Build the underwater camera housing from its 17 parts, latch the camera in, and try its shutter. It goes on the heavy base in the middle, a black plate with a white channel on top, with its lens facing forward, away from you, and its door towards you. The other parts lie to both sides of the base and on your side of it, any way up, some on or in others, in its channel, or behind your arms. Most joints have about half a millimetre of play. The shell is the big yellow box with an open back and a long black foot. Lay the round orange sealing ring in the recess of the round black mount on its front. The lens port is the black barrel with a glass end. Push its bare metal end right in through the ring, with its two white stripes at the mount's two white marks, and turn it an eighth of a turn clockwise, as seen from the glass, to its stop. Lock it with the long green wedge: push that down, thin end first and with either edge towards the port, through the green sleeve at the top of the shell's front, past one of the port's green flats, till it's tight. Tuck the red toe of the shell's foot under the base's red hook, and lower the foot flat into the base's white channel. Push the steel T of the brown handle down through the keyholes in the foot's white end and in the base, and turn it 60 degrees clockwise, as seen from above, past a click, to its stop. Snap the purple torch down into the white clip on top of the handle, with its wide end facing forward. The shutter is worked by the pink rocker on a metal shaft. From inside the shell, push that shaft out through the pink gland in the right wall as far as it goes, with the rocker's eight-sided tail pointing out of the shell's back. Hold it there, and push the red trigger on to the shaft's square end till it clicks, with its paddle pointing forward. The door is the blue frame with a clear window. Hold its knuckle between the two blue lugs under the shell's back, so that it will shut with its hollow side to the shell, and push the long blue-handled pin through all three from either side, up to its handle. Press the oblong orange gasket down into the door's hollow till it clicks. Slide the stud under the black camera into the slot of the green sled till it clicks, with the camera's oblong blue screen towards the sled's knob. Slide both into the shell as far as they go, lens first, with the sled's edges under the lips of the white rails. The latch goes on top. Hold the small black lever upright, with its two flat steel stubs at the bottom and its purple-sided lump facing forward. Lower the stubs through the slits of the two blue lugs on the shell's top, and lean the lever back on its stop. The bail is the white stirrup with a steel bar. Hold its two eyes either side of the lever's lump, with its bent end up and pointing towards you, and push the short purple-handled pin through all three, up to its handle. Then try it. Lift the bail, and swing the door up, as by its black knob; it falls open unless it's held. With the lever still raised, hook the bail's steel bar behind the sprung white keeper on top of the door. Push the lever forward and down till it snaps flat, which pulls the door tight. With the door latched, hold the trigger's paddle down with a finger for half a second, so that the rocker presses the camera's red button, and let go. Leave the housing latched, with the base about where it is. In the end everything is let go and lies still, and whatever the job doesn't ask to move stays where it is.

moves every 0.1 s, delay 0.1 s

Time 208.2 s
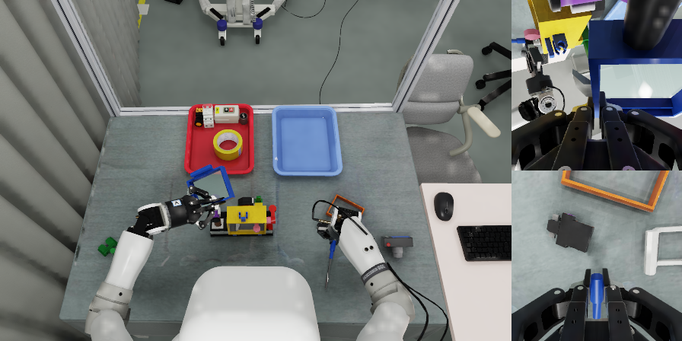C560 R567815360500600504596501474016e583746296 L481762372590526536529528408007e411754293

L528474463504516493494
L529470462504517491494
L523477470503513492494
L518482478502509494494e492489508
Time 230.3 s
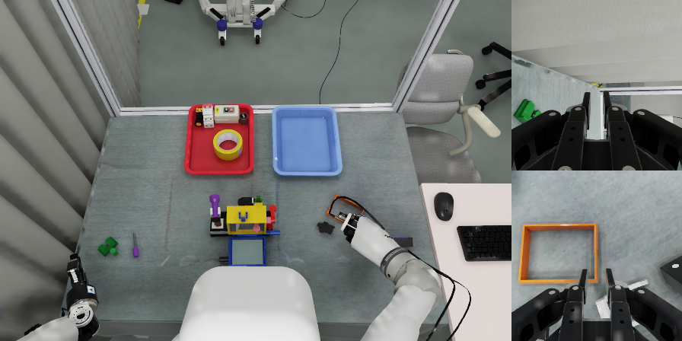C560 R589814376526587542585501447024e592730303 L370783339458525587499596472016e370719258

R501517504
R500512503
R498509501
R498505500499499500476
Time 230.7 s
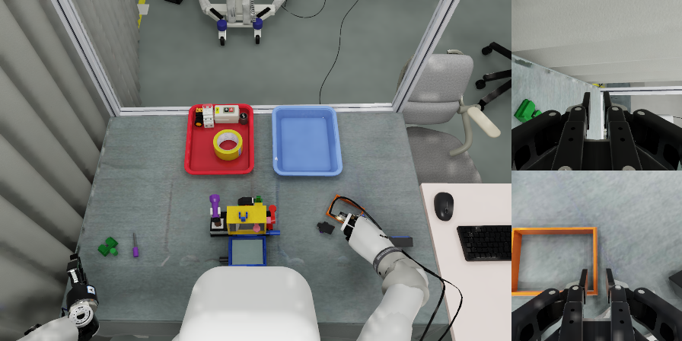C560 R591819378526586543585500447024e587733305 L370783339458525587499596472016e370719257

R498503498499499500476
R498502499499500500488
R498502499
R497502498
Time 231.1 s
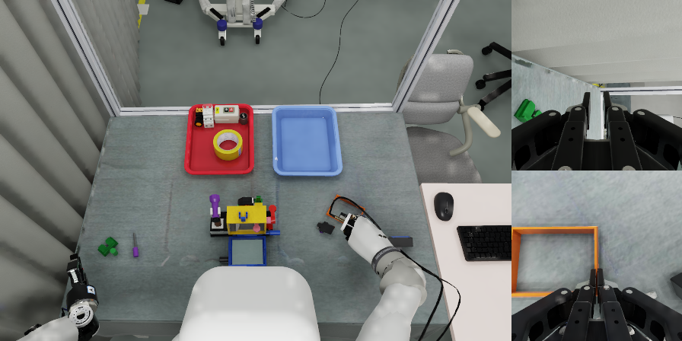C560 R591820378526587542585500447005e586734305 L370783339458525587499596472016e370719257

R497502498
R498501499
R498501499
R498501499
R498501499
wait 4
R499497499 L514495503501505496505
R499492499 L528490506502510492505
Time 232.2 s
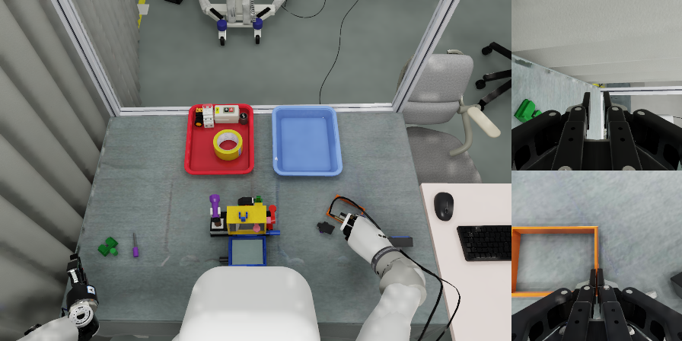C560 R590820378526587542585500447005e587733305 L371783339459526588500596472017e370718258

R501482501 L541482508503514489500
R503474503 L549478509504516487500
R483468501502490509496 L552475508506517486500
R463465497502481518496 L552474508506517485500
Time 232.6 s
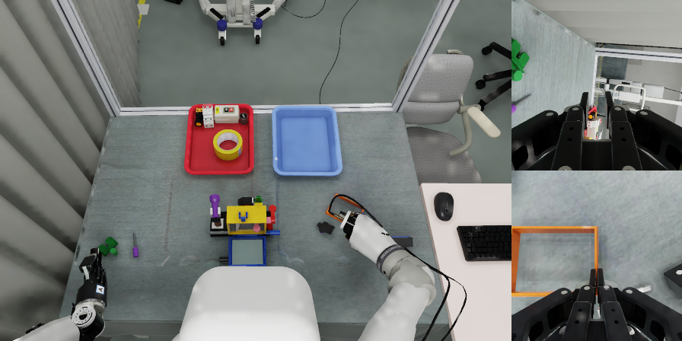C560 R587813377522588542587502451005e591729304 L390776342484527595512596475020e369715258

R461462494502480518496 L552474506506517485500
R461461493503480516496 L552471505508517485500e501504494
R461460491504480515496 L551470503508517485500e502507493
R462461490504480515496 L550475497506516484500
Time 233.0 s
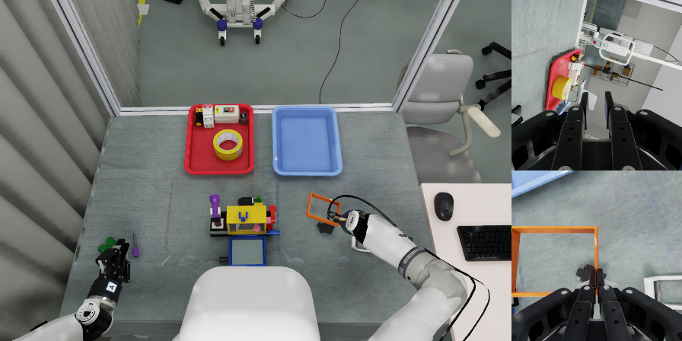C560 R568799374484588545594527479005e602720299 L412765344515517597528594479020e369714257

R462460489504480514496 L551472496507517483500
R462460489504481513496 L550468497508517483500
R461459488505481513496 L549466496509517483500
R462460487506481513496 L549465494509518483500e508524496
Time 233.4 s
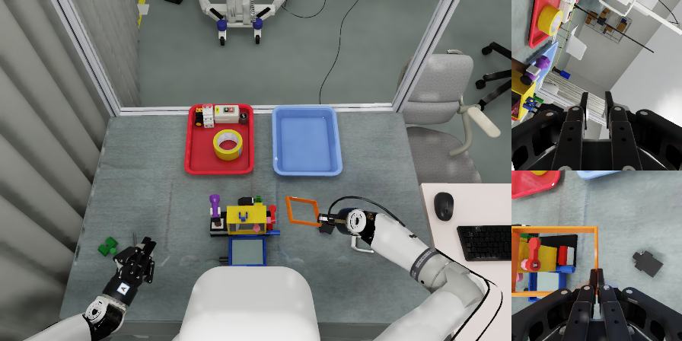C560 R550784368453579539587548509005e606715296 L434754341542502591545587478020e370719256

R463460486506481513496 L547464491509519482500e510528495
R463460485507481512496 L545464487508518481500
R462460484507482513496 L544464486508519481500
R462460484507482513496 L544461486509521480500
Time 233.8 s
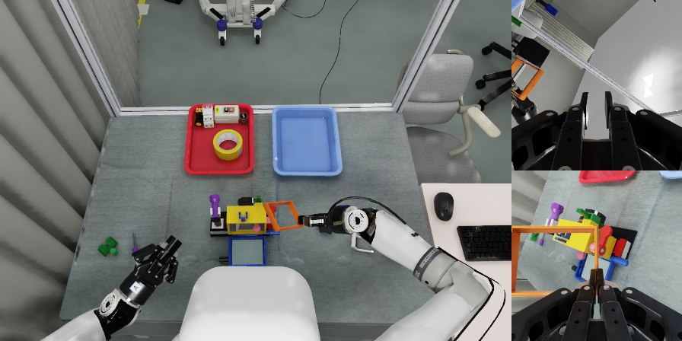C560 R533768361429565527570561537005e607713295 L454740336563478574560575472020e374730256

R462460483508482513496 L543460485509521480500e522537511
R460459481509482514496 L542459484510521479500e527539515
R461460480509482514496 L532467487508517483500
R462460480509482514496 L524476491506513488500
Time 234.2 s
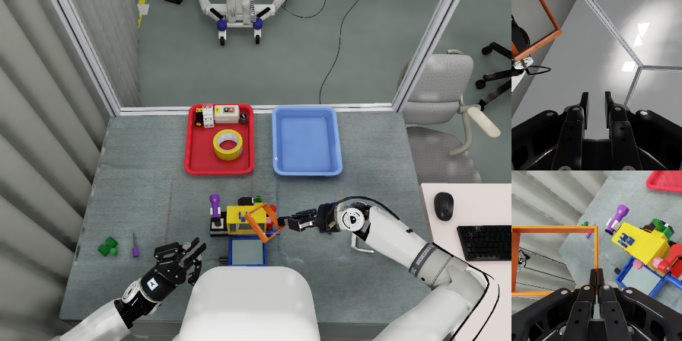C560 R516753352412547512544566561005e605713298 L471725329572451549569560459020e382742261

R462460479510482514496 L512486496503506494500
R462460478511482515496 L503495500
R470468482509486512496
R478476488506491509496
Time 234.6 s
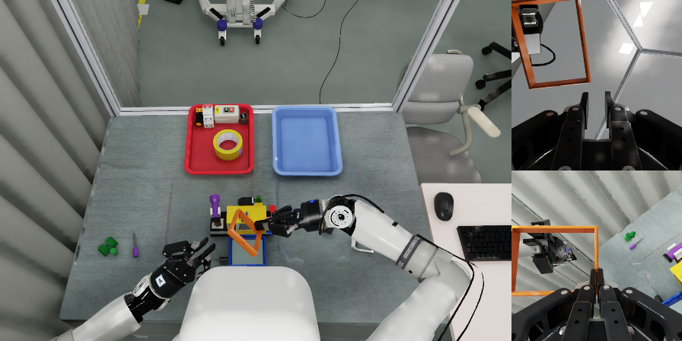C560 R501737343404528493512562577005e601714303 L476720327571443541570556455020e386747264

R489486495504496505496
R497494500
R500497501
R500497501
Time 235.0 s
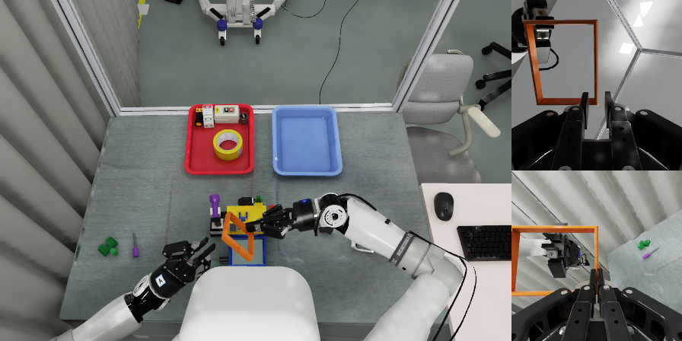C560 R497733341403523488504560580005e598715305 L476720327571443541570556455020e386747264

R500497501
R500497502
R500498501
hold
hold
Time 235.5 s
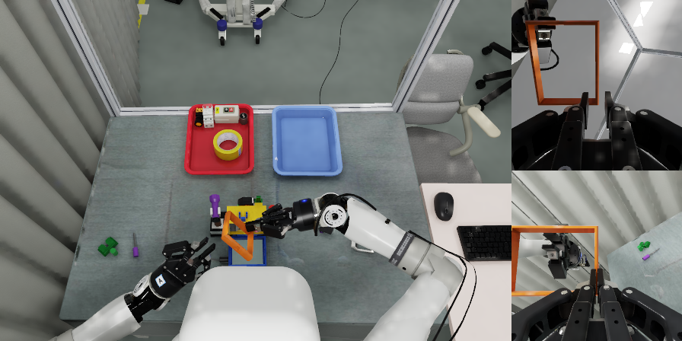C560 R496733341403523488504559580005e598715305 L476720327571443541570556455020e387747265

hold
L508492504
L516485509
L517484508
L514487507
L511491505
